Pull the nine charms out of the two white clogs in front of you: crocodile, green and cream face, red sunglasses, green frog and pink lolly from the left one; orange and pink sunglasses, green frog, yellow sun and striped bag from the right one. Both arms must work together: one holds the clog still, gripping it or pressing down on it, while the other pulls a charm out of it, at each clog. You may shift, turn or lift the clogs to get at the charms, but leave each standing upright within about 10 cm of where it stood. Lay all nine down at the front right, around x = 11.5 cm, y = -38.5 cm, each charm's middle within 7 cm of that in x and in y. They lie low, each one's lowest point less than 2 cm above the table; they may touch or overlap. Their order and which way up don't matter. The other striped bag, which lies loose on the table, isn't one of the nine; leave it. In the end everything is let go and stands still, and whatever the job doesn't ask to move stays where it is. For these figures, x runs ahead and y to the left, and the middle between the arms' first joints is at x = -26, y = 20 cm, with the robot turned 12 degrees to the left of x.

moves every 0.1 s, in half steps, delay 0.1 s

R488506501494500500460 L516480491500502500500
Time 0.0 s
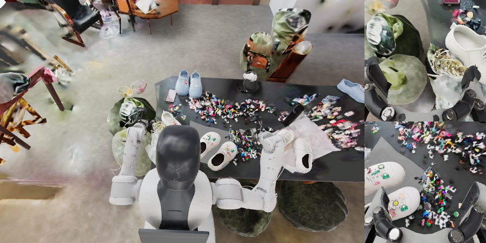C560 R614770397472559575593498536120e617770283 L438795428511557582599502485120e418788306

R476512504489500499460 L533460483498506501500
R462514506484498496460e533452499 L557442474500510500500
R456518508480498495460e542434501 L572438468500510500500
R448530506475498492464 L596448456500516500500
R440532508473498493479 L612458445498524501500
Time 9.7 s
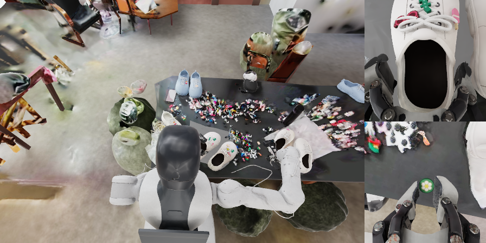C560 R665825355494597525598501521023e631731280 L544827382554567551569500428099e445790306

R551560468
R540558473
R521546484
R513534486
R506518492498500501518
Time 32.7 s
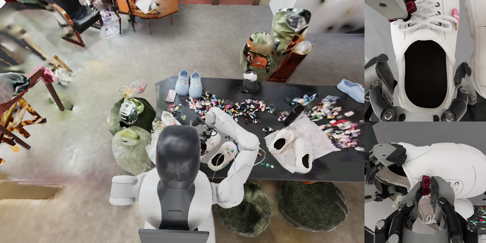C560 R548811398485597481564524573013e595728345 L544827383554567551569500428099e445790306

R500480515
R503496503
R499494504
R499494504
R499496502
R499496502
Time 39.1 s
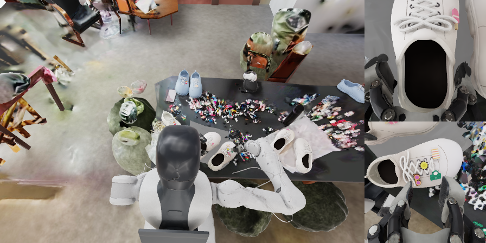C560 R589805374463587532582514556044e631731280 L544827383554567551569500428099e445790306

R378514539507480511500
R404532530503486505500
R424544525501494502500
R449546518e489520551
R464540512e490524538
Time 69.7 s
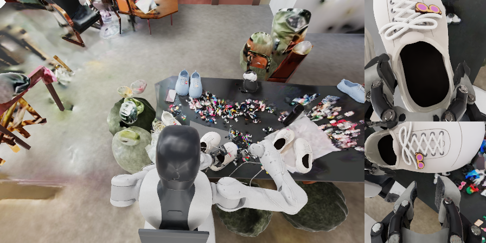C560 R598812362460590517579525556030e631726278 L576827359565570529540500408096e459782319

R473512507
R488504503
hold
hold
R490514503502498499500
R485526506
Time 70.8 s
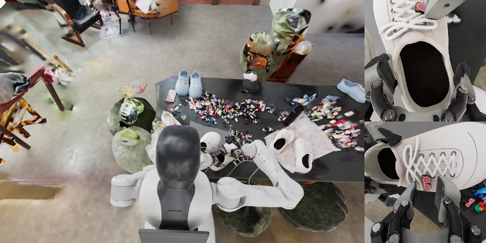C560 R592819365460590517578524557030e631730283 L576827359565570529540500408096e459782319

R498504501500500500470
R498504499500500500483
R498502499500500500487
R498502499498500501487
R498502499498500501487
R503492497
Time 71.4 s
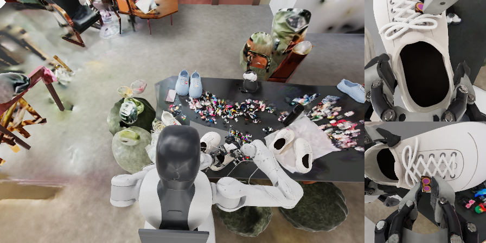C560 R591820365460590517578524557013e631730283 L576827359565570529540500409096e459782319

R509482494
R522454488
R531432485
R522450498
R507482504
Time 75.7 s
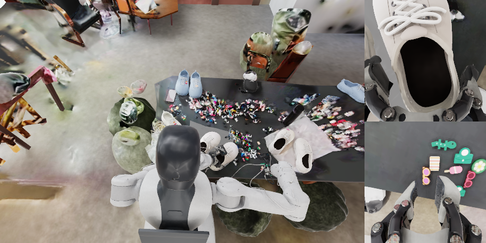C560 R654834339495597524598500521043e630720270 L575828359564571529541500409119e459782319

R501436510502500499540 L505472497
R501432510502500499540 L501458498
R501434512502500499540 L499440498e490490523
R501440510502500499531 L496432499e491486527
R501452510502498499516 L498424499
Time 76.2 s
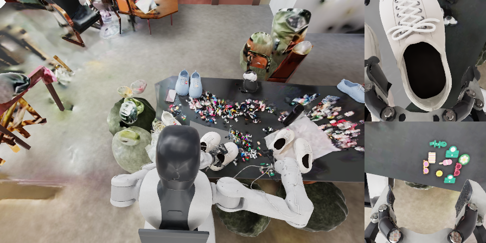C560 R654818340495597524598500520115e628716265 L574818358564571528541499409119e458781321

R500460508502498499505 L497424497
R500476506 L498436499
R499490504 L499448498
R497498503 L500470500
R499498502 L502486501e499494511
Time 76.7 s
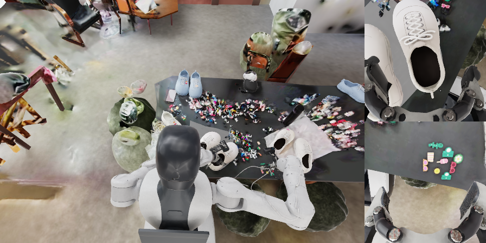C560 R654814341495597524598499521119e627714263 L574805357565571528541500409119e458779325

L502496499
hold
hold
hold
hold
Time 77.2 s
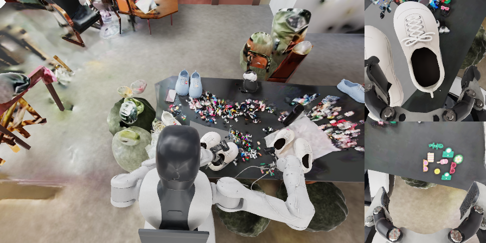C560 R654813341495597525598499521119e627714262 L574804357565571528541500409119e458778326

hold
hold
hold
hold
hold
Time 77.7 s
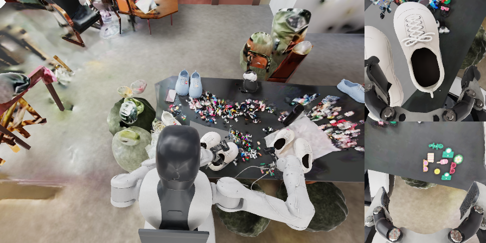C560 R654813341495597525598499521119e627714262 L574804357565571528541500409119e458778326

hold
hold
hold
hold
hold
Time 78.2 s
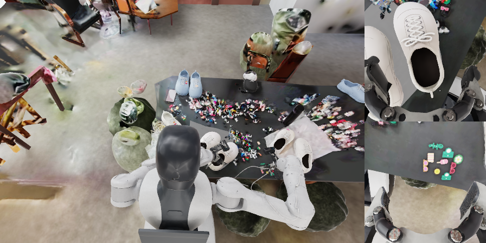C560 R654813341495597525598499521119e627714262 L574804357565571528541500409119e458778326

done
